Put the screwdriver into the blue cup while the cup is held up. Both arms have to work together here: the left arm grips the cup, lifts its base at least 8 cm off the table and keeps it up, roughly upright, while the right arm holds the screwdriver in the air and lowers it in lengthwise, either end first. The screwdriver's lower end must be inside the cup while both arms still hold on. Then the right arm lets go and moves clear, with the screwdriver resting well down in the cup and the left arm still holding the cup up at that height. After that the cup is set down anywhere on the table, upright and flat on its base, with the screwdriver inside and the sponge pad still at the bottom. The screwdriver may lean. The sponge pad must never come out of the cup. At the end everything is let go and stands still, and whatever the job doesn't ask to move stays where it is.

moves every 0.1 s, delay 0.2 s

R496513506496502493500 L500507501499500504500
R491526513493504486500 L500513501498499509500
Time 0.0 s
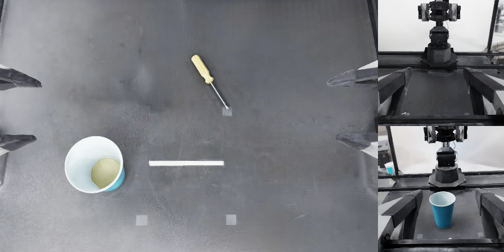C574 R540591281400495498498502600057 L460591280600497502502498400057

R488533518491506482500 L501517503498499511500
R487531519491507482500 L501516503497499511500
R486527519491507482500 L502513504497498511500
R486527519491508482500 L502512504497498511500
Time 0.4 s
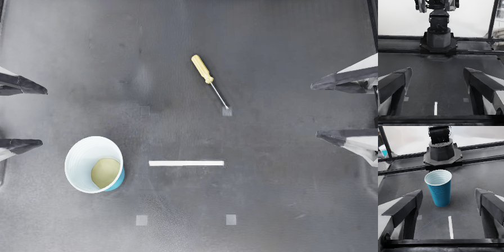C574 R538602285401513503504512599057 L460597280600509502502496400057

R486526519491508483500 L502512504497498511500
R486526518491509484500 L502512505497497511500
R486526518490510484500 L502513505497497511500
R486525519490510485500 L502512505497497511500
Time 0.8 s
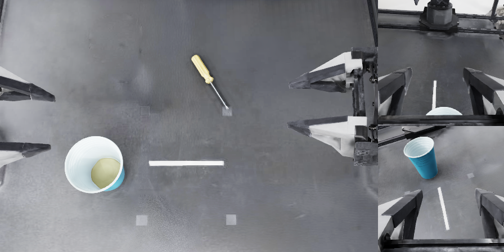C574 R534614291407537509517521596057 L460604281597524502504493400057

R486525519492511485500 L502512505498497511500
R486524518492511485500 L502512505498497511500
R486524518494510484500 L502513505498497511500
R485523519494510485500 L503512505498497511500
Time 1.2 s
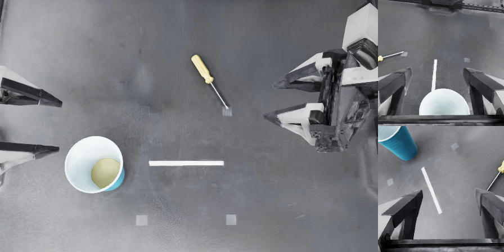C574 R531627297419558514536529589057 L460611281592539503507490401057

R486524520494511485500 L503512505498497510500
R486524519494512485500 L503512506497497510500
R486523519494513485500 L502514506497497511500
R486523519495512485500 L502514506497497511500
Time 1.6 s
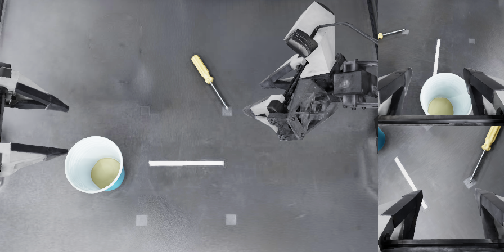C574 R527638302436575518554527580057 L460618282585552504511489401057

R485523520495512485500 L502515504497497511500
R485523520496513485500 L503516504498497510500
R486521519497513486500 L503516504498497509500
R487516517498511489500 L503514504498497508500
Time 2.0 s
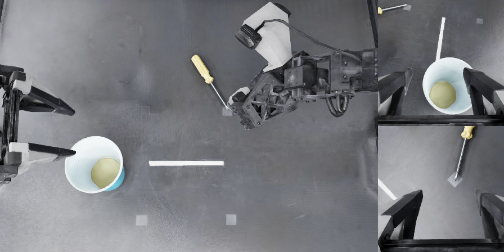C574 R524650308457588520571518568057 L460625283576565504515488402057

R488511514499508491500 L503512504499497507500
R491502510500505496500 L503504504499498503500
R492500509500504497500 L503503504500498502500
R492500509500504497500 L503504504499498502500
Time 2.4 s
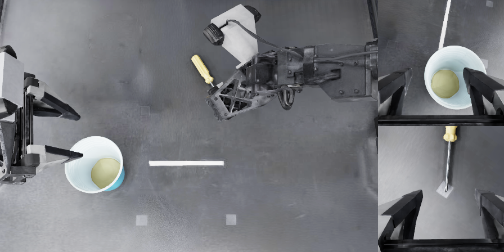C574 R521659312475595521581508558057 L460632283568573504519488403057

R492500509500504497500 L503504503499499502500
R492498507501504498500 L503502503499499502500
R493496507501503498500 L504502503
R492496507501503499500 L504502503500498501500
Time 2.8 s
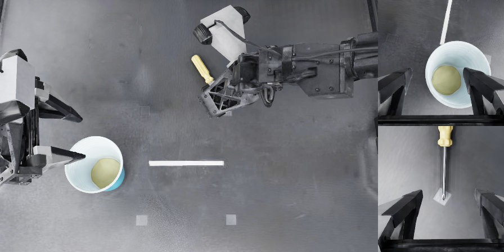C574 R520662314483596522584503554057 L460635284565576504520488403057

R492496507501503499500 L503502504500498501500
R492495507501502499500 L503501503
R494493506 L503498503
R494490505 L504496502
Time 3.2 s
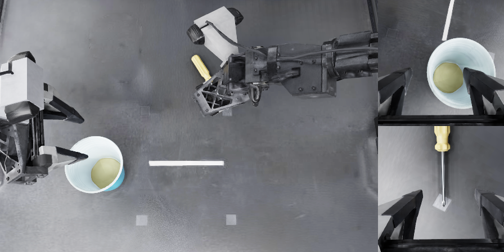C574 R519665315489597522586498550057 L460638284562578504522488403057

R494489504 L503495502
R494488504501500503500 L502496502
R494488504501500503500 L502496502
R495488503501500503500 L503496502
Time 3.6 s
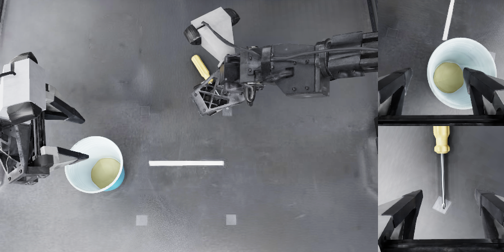C574 R519666315490597522586497550057 L460638284562578505522488403057

R496490503 L503496502
R496491502 L502496502
R497492501 L501497501
R499495501 L501498501
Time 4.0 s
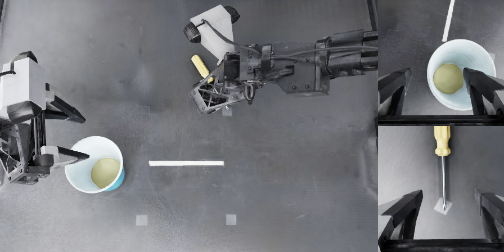C574 R519665316489597522587498550057 L460638284563578505522488403057

R499497501 L501498500
hold
hold
hold
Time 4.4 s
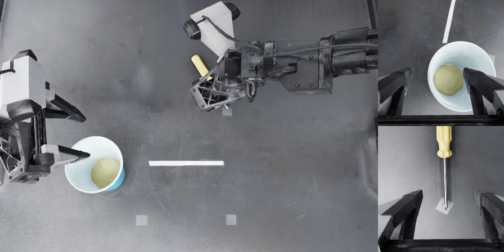C574 R518663316488597523587499550057 L461637284563577505522488403057

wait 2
R500502499 L500503500
R501503498 L499507500
R501503499 L499508500
R502505498500501500495 L497512500
R503507497500501499495 L496514500
R504508496 L496514501500500503500
R505509495 L496515500500500503493
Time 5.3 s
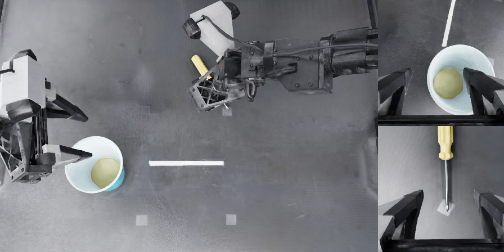C574 R517663317487596523587500550054 L461637284565576505522487403057

R506511495 L495516501500500503493
R506512494 L496514500
R506513494500500498495 L496514500
R506513493499500498495 L496515500
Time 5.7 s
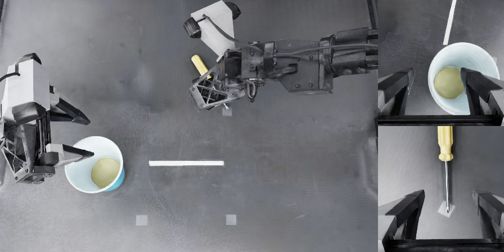C574 R517663317486596524587501549053 L462640285565576505522488403051

R506513493 L496514501
R507514493499499497500 L496515501500500502494
R508515492499499496500 L497515501500499502494
R508515492499500496500 L497514500
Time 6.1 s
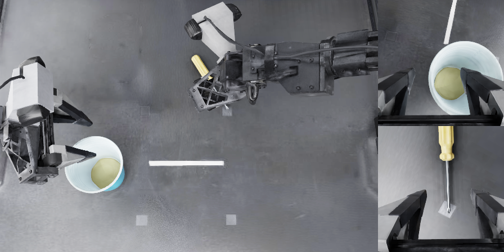C574 R517664317485596524587501549048 L462642285565576505522488403049

R508516492499500496494 L497514500
R508516493499500497494 L497514500
R507515493500499497500 L496513500
R508515493499499497495 L497514500500500503492
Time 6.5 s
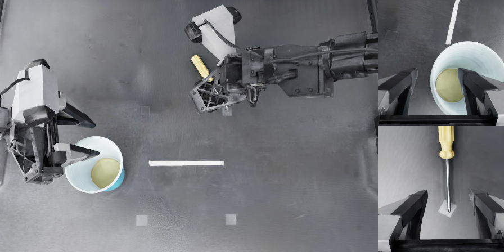C574 R517665316485596524587501549044 L463644285565576506523487404045

R508516492499499497495 L498515501500500503492
R508516493499500496500 L497513500
R507516492499500496493 L497513501
R508515493499499497493 L497514501
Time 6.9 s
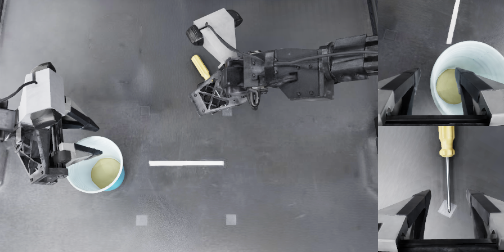C574 R518666315485596524587501549038 L463647285564577506523488404038

R507514493499499497500 L496514501
R507516494499499497500 L495511501
R508518494498499497500 L495509500
R507518494498499497500 L495507500
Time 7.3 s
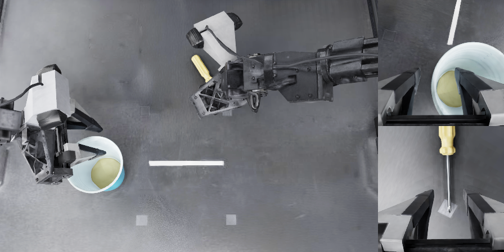C574 R518667315485596524587501549032 L464649286564577506523488404038

R508518495499500497500 L494507500
R508518495499500496500 L494507500
R509518496499500496500 L495506500
R508517496499500497500 L495506500
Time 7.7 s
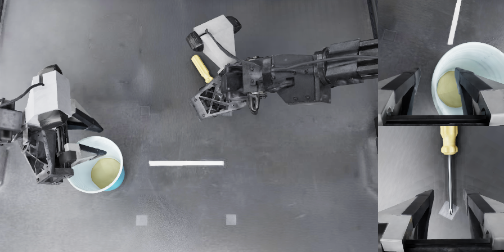C574 R518670314484596523587502550032 L464649286564577506523488404038

R508516495499500497500 L497503500
R508516495499500497500 L498502500
R509516496499500496500
R509515496499500496500
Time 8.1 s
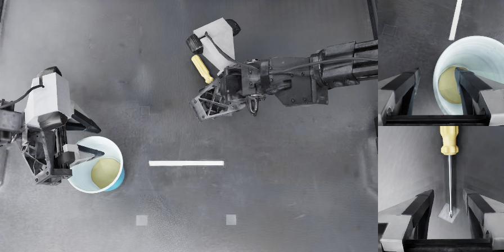C574 R518671314484596523587502550032 L463651286563578506524488404038

R508513496499500496500
R508512496499500497500
R508511496499500497500
R508511496499500497500
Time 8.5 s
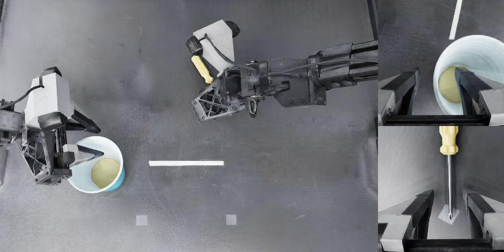C574 R518673314485596523587502550032 L463651286563578506523488404038

R508511496499500497500
R500500500500500500500
hold
R501499499
hold
R500499499500500500468 L500500500500500500462
R500499499500500500468 L500500500500500500462
R499484498500504504483 L501496500500500500476
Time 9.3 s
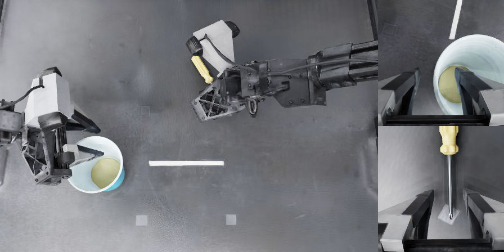C574 R518673314485596523587502550025 L463651286563578506524488404030

R499470496500509508500 L501494500500500500494
R499464496500510509500 L502491500501501500494
R499467491498510511500 L504488500501501499494
R499470489496511513497 L505484500
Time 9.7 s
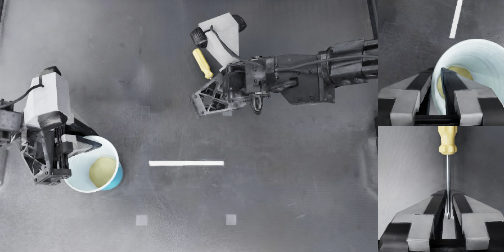C574 R517666314481595524590507543004 L462651286562579506524488404006

R498470487495513515497 L508481500
R497470486494513516497 L509480500500500497495
R497470485494512516497 L510480500
R497470485493512516497 L511480499500501497495
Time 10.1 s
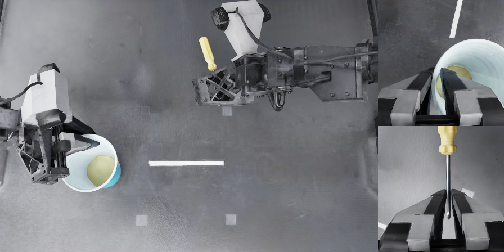C574 R516654311467591525593527525004 L462648286561579506524489404005

R497471485492512516497 L511481499
R498471486492512516497 L511480499500501497495
R497471486491511516497 L512480500500501497495
R497472486491510516497 L513480500501501497495
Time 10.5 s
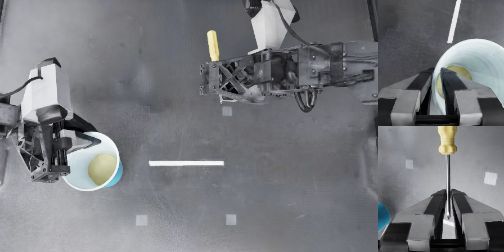C574 R514643308454586524589545509004 L464644286561579506524489404005

R497472486490510515497 L513481499501500497495
R497472486489510515497 L513482499
R497473486489509515497 L514483498
R496473486488509515497 L514484498
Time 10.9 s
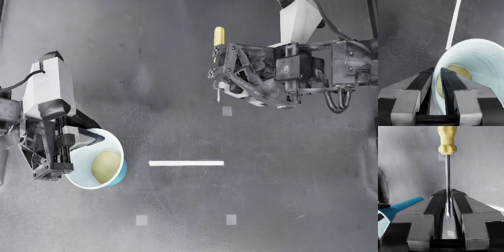C574 R512632304441577522577562489004 L466640286561579506524489404005

R496473485487508514497 L514485498
R496473486487508514497 L514486497
R496474486487507514497 L515486497499502498495
R495474485486506514497 L515486497
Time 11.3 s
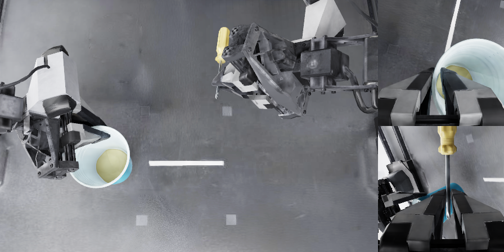C574 R511620300429568520561573469004 L469637286561579506524489404005

R495474486486506514497 L515486498
R496474486485506514497 L516486499
R495474486485505513497 L516486499
R495474486484504513496 L516486499
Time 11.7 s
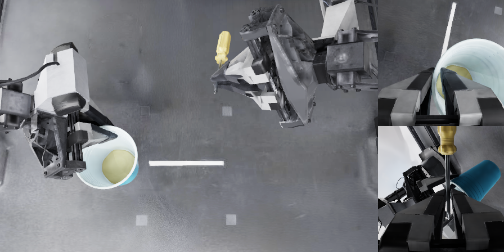C574 R509607296418555516540576448004 L473634286561579505523488403005

R494473486484504513496 L515486499
R493471487483504514496 L515486498
R492472485483503513496 L515486498
R491471484483502514496 L516485497
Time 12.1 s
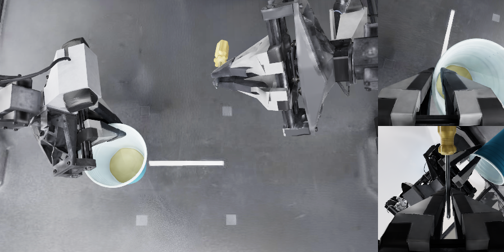C574 R508598292412545513526570433004 L477632286561579505523488403005

R489473482483500514496 L516485498
R487474481483499514496 L515486497501502498495
R485479478481499513497 L515486497501502498495
R483483475481498513497 L515485497500502497495
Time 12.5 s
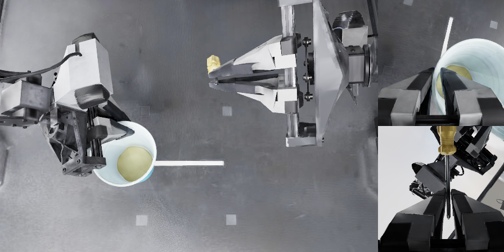C574 R506589287406532507513557419004 L480630286561579505523488403005

R480491472482497511497 L515484497500502497495
R479497473484496509497 L514486497
R482501478487496506497 L512487498
R485503482490497505497 L510487497
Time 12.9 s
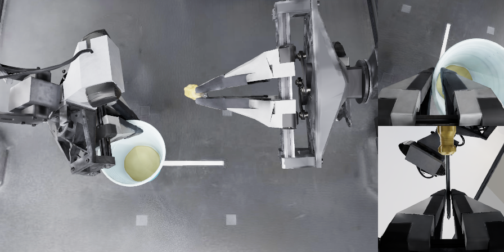C574 R502582279402518500507538408004 L484628286561579504522488403005

R487504485493497504497 L509488497
R488506486494497503497 L508489498
R489507488495498502497 L508489497
R490507489496498501497 L507489498
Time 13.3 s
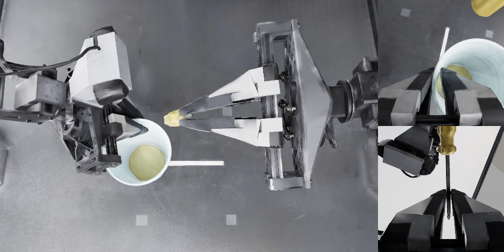C574 R498581274401511495508527404004 L485627286561579504522488403005

R491507490496498501497 L507489498
R491507490496498501497 L507489497500501497495
R491506489496498501497 L508490497
R493505492497499501497 L507490497
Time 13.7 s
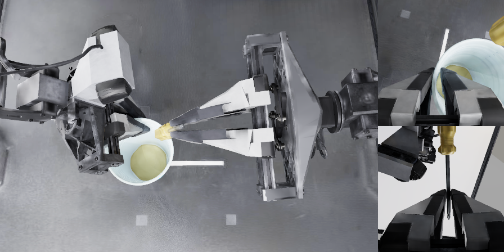C574 R496582271401508493509522403004 L486626286561579504522488403005

R494505494 L506490497
R495504496 L505490497
R496505497 L505491497
R496505496 L505491497
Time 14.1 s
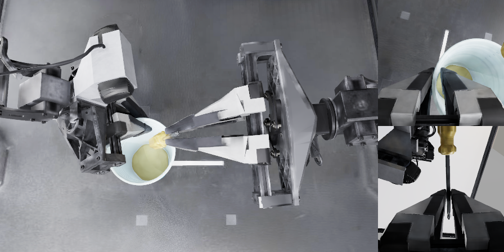C574 R495582270400506492509519402004 L487626286561579504522488403005

R496505497 L503493498
R497503497 L502494498
R498501499 L501496499
L501497500
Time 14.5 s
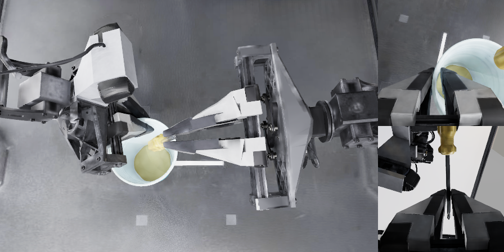C574 R495583269401507492509519402004 L488625285562578504522488403005

L501497499
L500498500
L500498501
hold
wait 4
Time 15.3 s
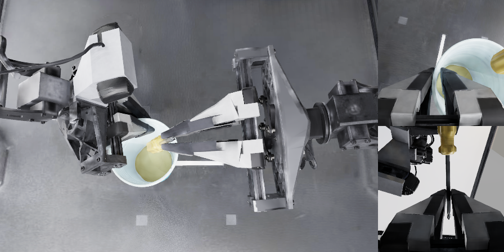C574 R494583269401507492509519402004 L488624285563578504521488403005

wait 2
R500511499
R500523497500499500497
R500534498
R499541500
R498542501
R497541503500501498497
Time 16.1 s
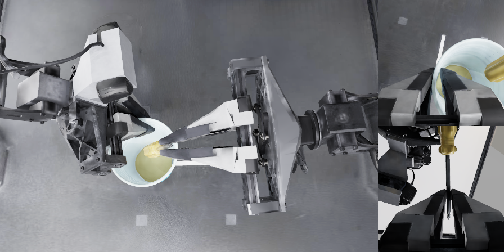C574 R494589268401504491510519402004 L488624285563578504521488403005

R498541505
R498541507500502498497
R499536506501502498497
R500530507501502498497
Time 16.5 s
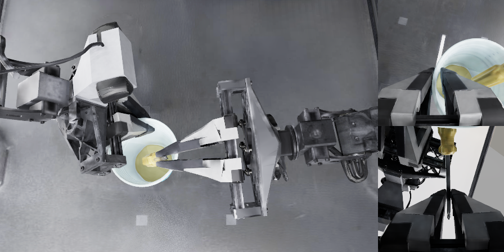C574 R492601268401505490511519402004 L488624285563578504521488403005

R501522506
R502518506
R503513505
R504511504
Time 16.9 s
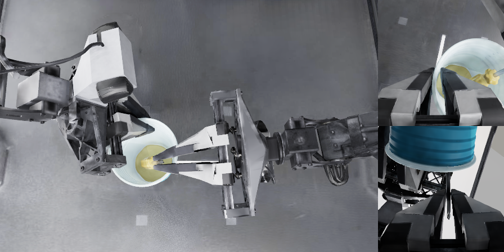C574 R490608268401505491510519402004 L488624285563578504521488403005

R504509504500501497522
R504508504500501498522
R504508504500501498516
R504508505
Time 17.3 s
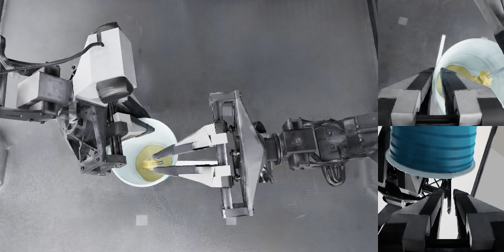C574 R490609268401505491510519402016 L488624285563578504521488403005

R503506504
R502503503
R501502501
R518485502500500500512
